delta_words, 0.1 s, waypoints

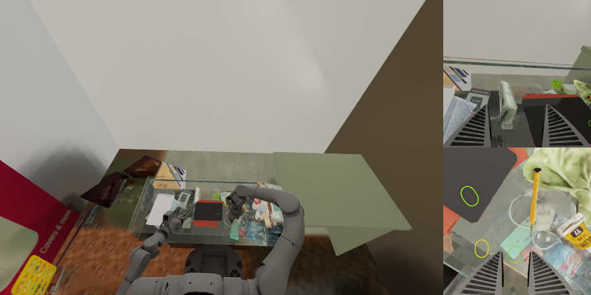R 105 1237 470, 1 100 1, 85 -1 53, 39. L -244 1170 508, 31 51 81, 95 -20 -24, 80. Camera 1279, 1 73 69, 100 -1 0

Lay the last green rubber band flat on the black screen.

R right 3 down 12 near 4 tipnear 1 open 1 L right 0 tipnear 1 close 1
